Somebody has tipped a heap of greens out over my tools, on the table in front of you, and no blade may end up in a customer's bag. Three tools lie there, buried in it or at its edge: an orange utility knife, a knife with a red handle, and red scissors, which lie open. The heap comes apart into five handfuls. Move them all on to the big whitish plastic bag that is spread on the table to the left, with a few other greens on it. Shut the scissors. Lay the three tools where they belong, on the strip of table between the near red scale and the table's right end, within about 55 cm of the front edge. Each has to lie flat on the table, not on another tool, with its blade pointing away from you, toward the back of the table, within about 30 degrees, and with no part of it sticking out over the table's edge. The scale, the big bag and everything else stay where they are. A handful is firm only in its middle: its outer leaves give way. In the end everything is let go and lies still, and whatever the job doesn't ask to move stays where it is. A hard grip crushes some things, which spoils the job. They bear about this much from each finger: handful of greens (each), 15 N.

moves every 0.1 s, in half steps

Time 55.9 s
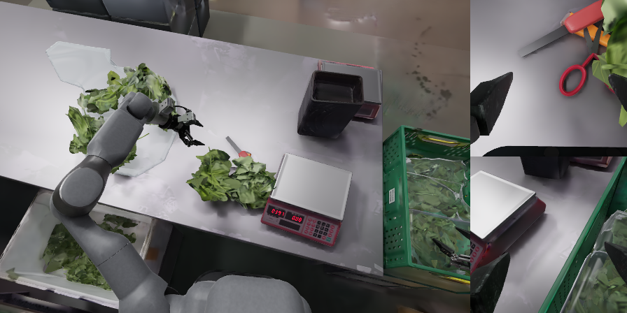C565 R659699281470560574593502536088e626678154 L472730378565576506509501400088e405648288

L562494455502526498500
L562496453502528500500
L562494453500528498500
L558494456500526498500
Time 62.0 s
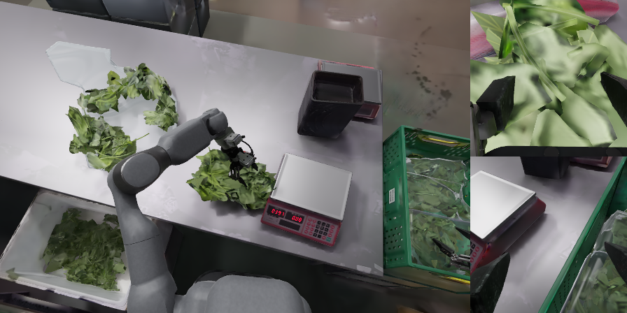C565 R659699281470560574593502536088e626678154 L521748335548575456433499426073e432654304

L500500500500500500506
hold
hold
hold
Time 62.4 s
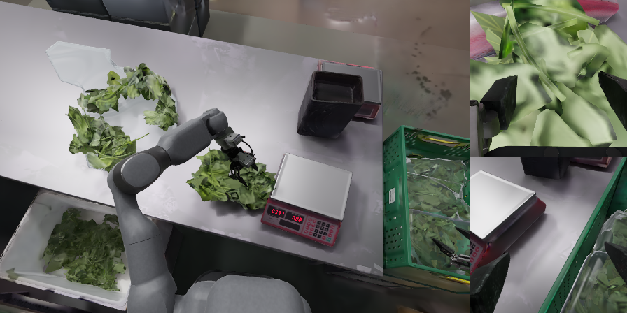C565 R659699281470560574593502536088e626678154 L521748335548575456433499426070e432654304

hold
L500500500500500500518
L500500500500500500518
L500500500500500500514
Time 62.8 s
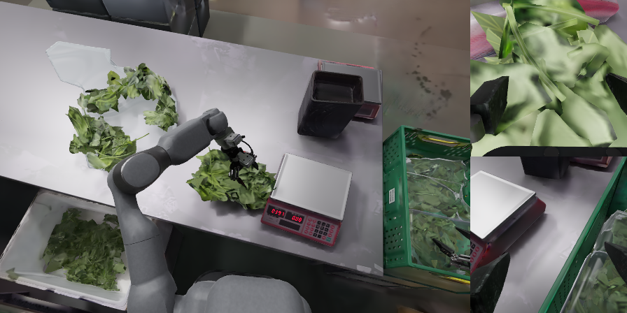C565 R659699281470560574593502536088e626678154 L521748335548575456433499426085e432654304

L500500500500500500505
hold
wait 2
L495480505
L487460509
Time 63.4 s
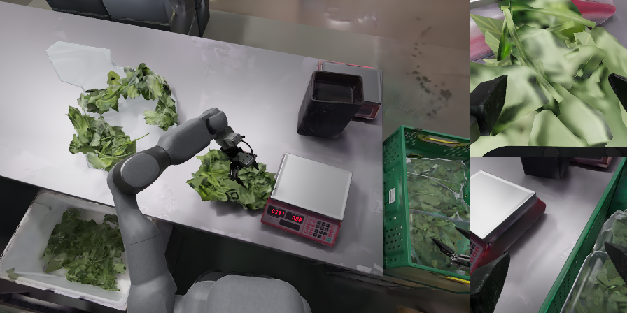C565 R659699281470560574593502536088e626678154 L520746335548575455433499426087e431652303

L477434517511498502500
L469420517521494504500
L448418515530494506500
L425432511531494510500
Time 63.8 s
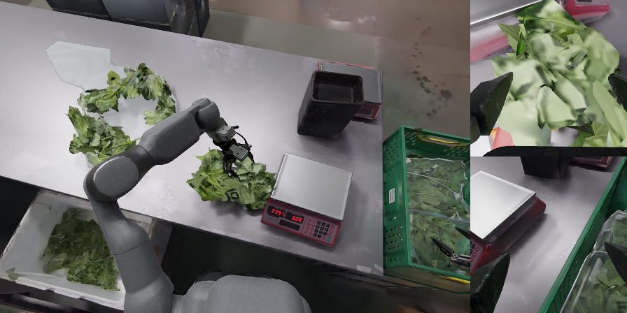C565 R659699281470560574593502536088e626678154 L513730339547583470435509424087e423641295

L416462509524494509500
L422486508520496508500e435484452
L424500507516498507500e439498459
L432496508515498503500
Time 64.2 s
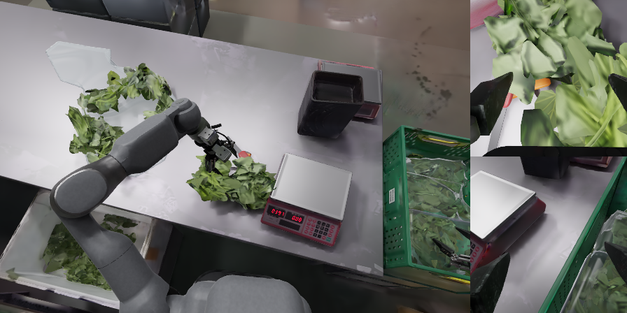C565 R659699281470560574593502536088e626678154 L497727342544588484437517424087e411636284

L431496512517498505500
L424504509515496505500
L432506508515496505500
L440508508513496505500
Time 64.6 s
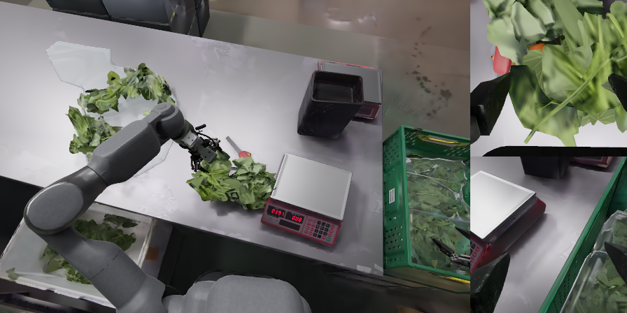C565 R659699281470560574593502536088e626678154 L483726346541591496438525426087e402636276

L452508504511498504500e462516473
L460506504509498502500e465518477
L476504503506498501500
L482502504506498501500
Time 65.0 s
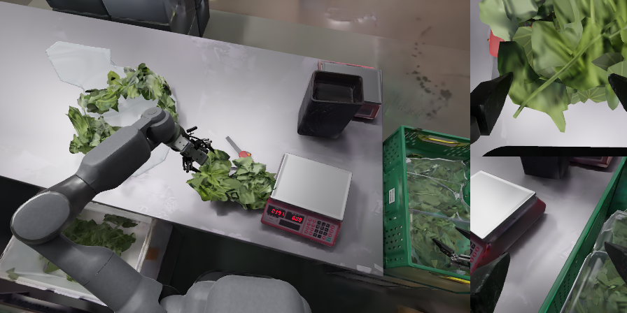C565 R659699281470560574593502536088e626678154 L476727347540592502438528427087e396638272

L480504502505498503500
L480508500505498503500
L482508502
L482508502502498502500
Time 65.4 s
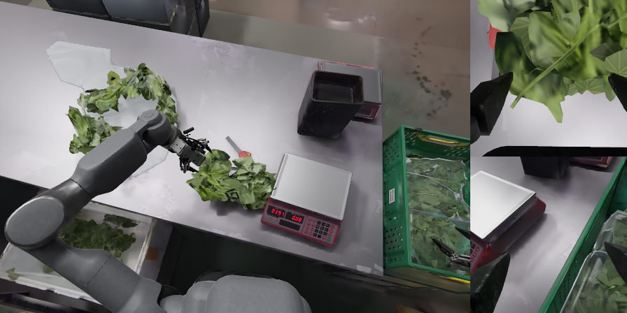C565 R659699281470560574593502536088e626678154 L473727347539592505438530427087e394638270

L482508502504498501500
L484506501
L489506498
L494506499
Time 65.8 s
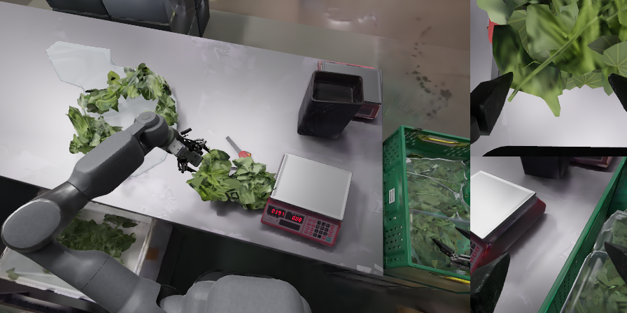C565 R659699281470560574593502536088e626678154 L471728348539592507439531427087e392639268

L496504499
L496504499
L496504499
L496504499
L496504499
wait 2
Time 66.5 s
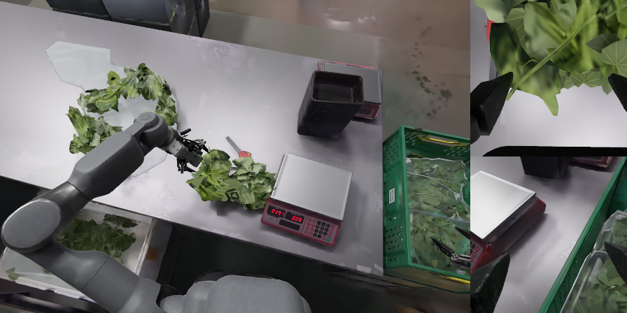C565 R659699281470560574593502536088e626678154 L471728348538592507439531427087e392639268

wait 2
R496500509e503502504
R482500532504494501500e513506514
R459496568511488504500e524512530
R431494602515482505500e536518548
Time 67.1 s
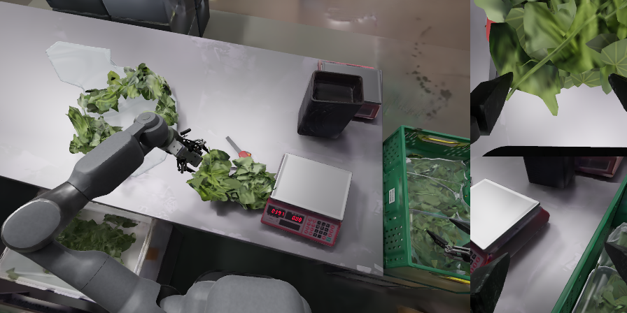C565 R654698290466556576592502540088e629679158 L471728348538592507439531427087e392639268

R401490628518478507500e546520566
R371480649520472510500e554520583
R340468657523468512500e557518601
R309458657523468514500e554514616
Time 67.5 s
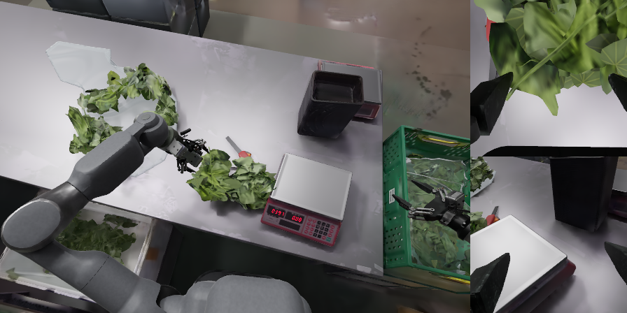C565 R628691320449540576583501555088e639683175 L471728348538592507439531427087e392639268

R279448647522466516500e549504629
R251442630518464517500e542492645
R230440608513464516500e531478655
R215446576509466514500e518462658
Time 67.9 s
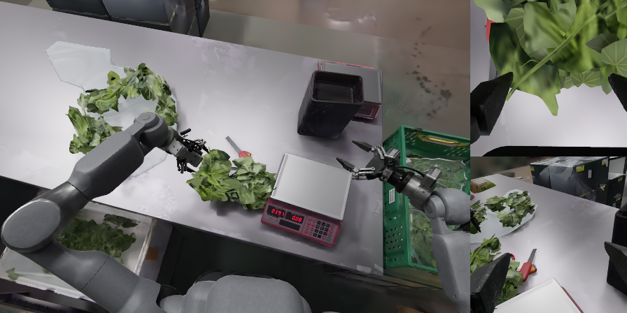C565 R579679345430524567570503572088e646680203 L471728348538592507439531427087e392639268

R209460545502468512500e502448659
R213482513493470507500e485430656
R224506487488474500500e467416651
R246538464482480491500e451404639
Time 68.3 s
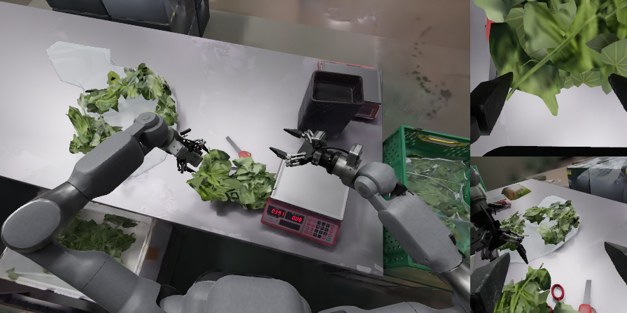C565 R524676349419522554557512582088e643667233 L471728348538592507439531427087e392639268

R272570444480486484500e436396625
R311598432479492476500e422390608
R354624425477496468500e410388590
R399640426480502461500e403390573
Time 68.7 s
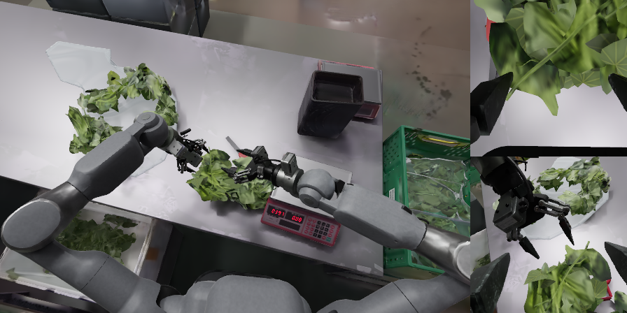C565 R490696338423543547557516580088e628646253 L471728348538592507439531427087e392639268

R443646432483508457500e397398556
R483644438485510454500e398406541
R516632450489512455500e401416526
R539616461494514458500e409428516
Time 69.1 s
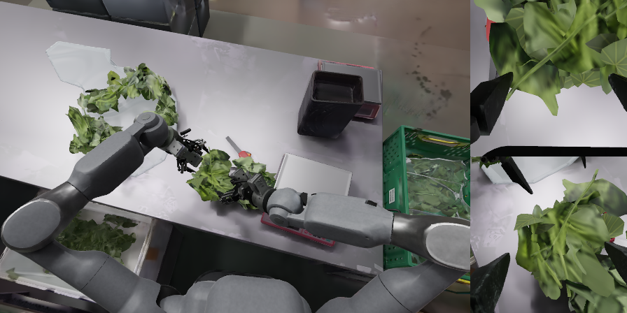C565 R489724327444568547568505573088e609629261 L471728348538592507439531427087e392639268

R553596469496514462500e420440508
R554572477500512467500e433454503
R546548485501508475500e451466500
R529528490499504486500e469480500
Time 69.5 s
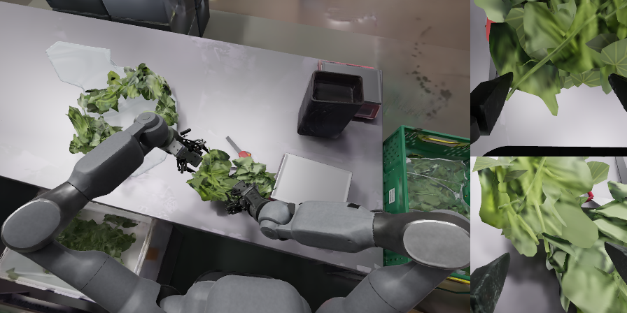C565 R499737323462578550573492568088e597620262 L471728348538592507439531427087e392639268

R514512497499502494500e487492498
R504502499
hold
hold
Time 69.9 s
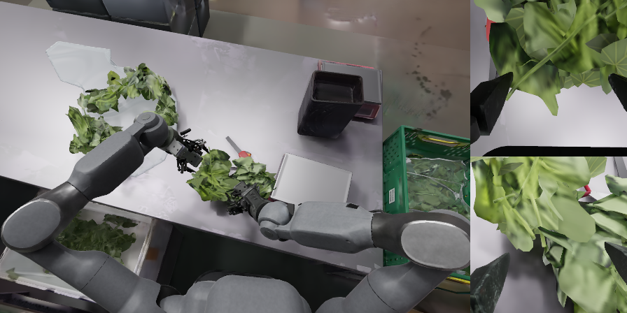C565 R500738323464579550573491567088e595620263 L471728348538592507439531427087e392639269

hold
R491518506507506507494 L494518509500500502494
R480534510515512515494 L487538519498500502494
R481554498514512518489 L483558526496500503489
R486556493511510516489 L480566531496500503489
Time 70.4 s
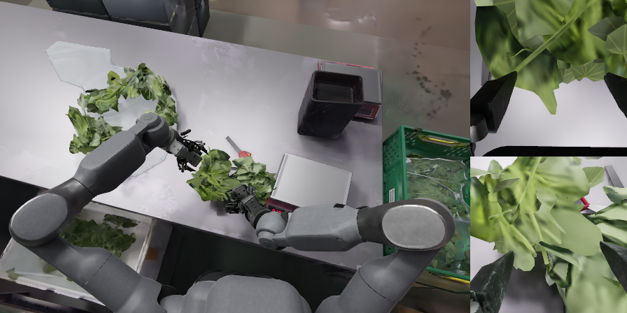C565 R496742326460568562579492560080e592626271 L469736351537593506438530428079e394641272

R491550494509508513489 L481558528496498503489
R493560493503504505489e487568558 L486562521496498503493e504534530
R493572495498502500489e491576557 L489566518e500540529
R493574497496502501489 L498568511
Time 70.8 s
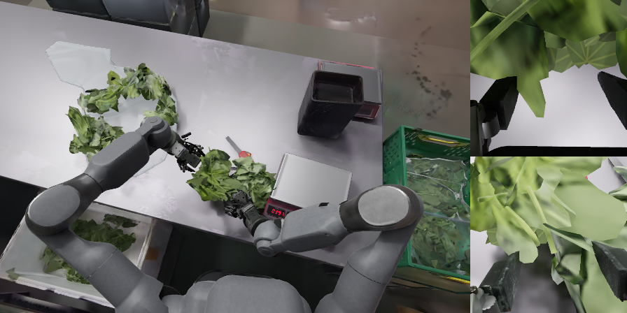C565 R495752326459564565581493558065e588637281 L465750355535593504438527427070e395647278

R496562499498500500489 L502558508
R502546498498500500489e505550525 L503540504
R497530505498500500489e516550519 L507530496
R490522512498502500489 L511526492
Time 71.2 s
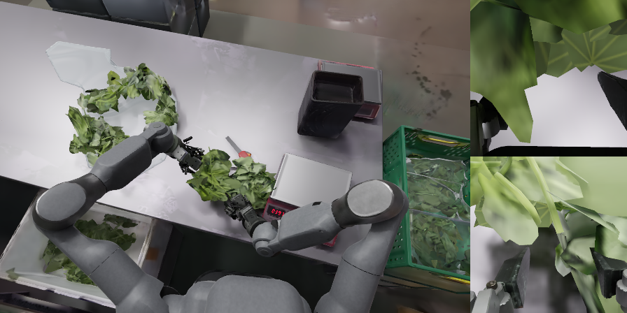C565 R494760326459565564581493558051e588646287 L466757355536593505438528427070e395650280

R490510512500502500489 L508520490
R488506511500500500489e512528508 L510514488e494512501
R488504511500500500489e518534507 L512506489e494510499
R489502515500502502493 L518502486
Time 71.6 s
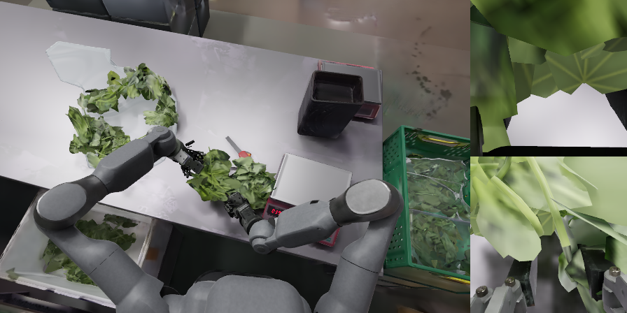C565 R492762329459564565581493558038e589651288 L468760353536593504438527426070e394652280

R493502507 L513498493
R493502507 L511498496
R491502508e517524503 L511498496
R489502508e519528502 L513498493
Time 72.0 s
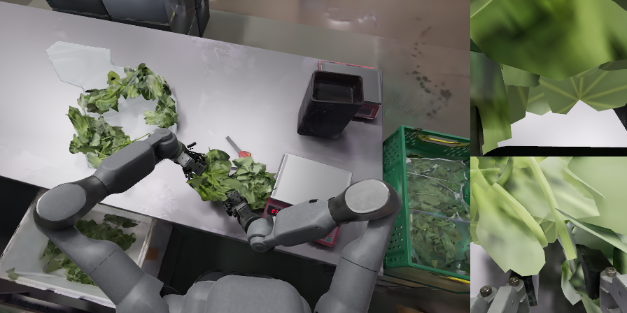C565 R490762330459564565581492558036e589653289 L469761351536593504438527426070e394652280

R492502510 L513498493
R494500509 L511498496
R495498507 L510496498
R497498505e510510500 L508496498
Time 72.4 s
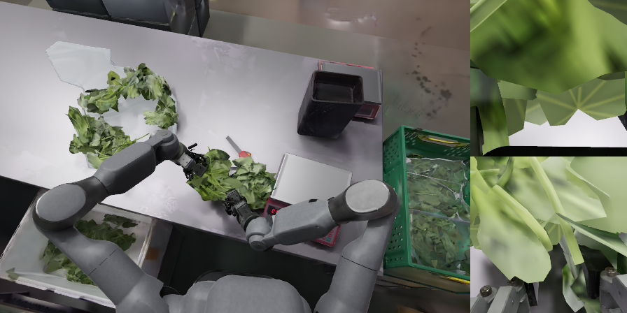C565 R490763331460565565581493558036e590656289 L470761350535593505438527426070e394652280

R497496505e510510500 L508496498
R499496504 L508496498
R499496504 L508496498
R499498504 L508498498
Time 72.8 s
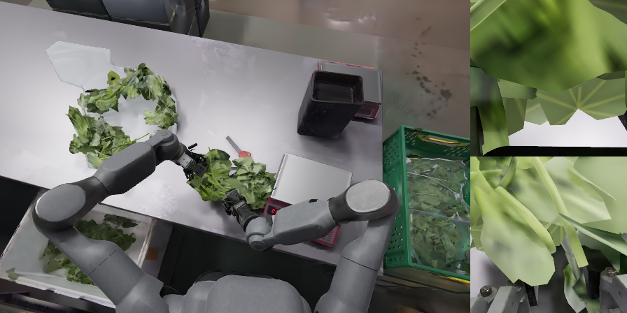C565 R489763331459565565581493558036e591657289 L470761350535593505438527426070e394652280

R499498504 L506498499
R499496504 L504498499
R498496502
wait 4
R497498505 L504502497
R493498506 L505502495
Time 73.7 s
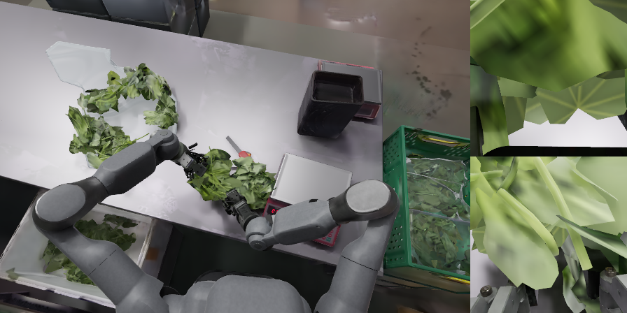C565 R489763331460565565581493558036e591657290 L470760351536593505438528426070e394652280

R495498505 L505502493
R495496503e508508498 L505502493
R495496503e508506498 L505502493
R496496503 L505502493
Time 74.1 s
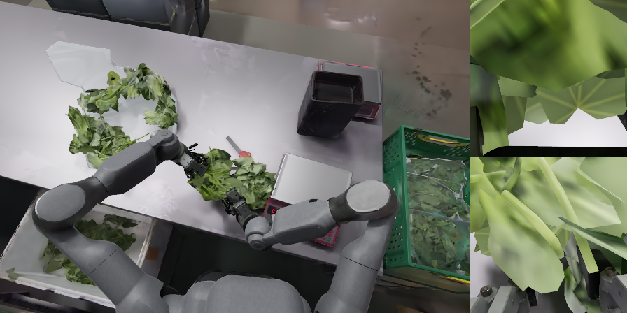C565 R489763331460565564581493558036e592658290 L471760351536593506439528426070e394651279

R496496503 L505502493
R496496503 L505502493
R496496503 L503502493
R496496503 L503502493
R496496503 L503502493
R496496503 L503502493
R496496503 L503502493
R496496503 L503502493
R496496503 L503502493
R495494505 L506502491
R493494507 L508500488
R493482507 L508490488
R493470507e519498492 L508480490
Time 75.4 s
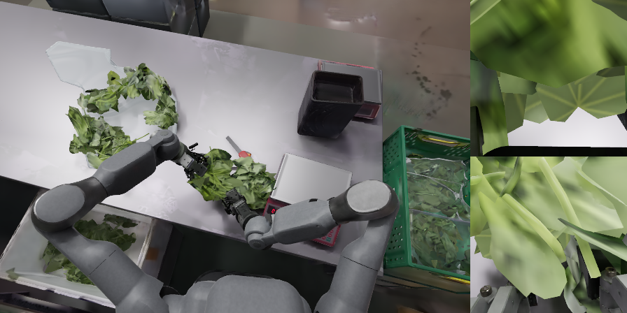C565 R489762331460566564581493558036e592658289 L471759350535593506439528426070e394651279

R493472507e517500493 L506486491
R491482506 L506496491
R491490504 L504504489
R491490504 L504504489
R491490504 L504504489
R491488504 L504504489
R493488504 L504504489
R493490504 L504504489
R491490504 L504504489
R491490504 L504504489
R493490504 L504504489
R493490506 L504504489
R491490504 L504504489
R489468506 L502482489
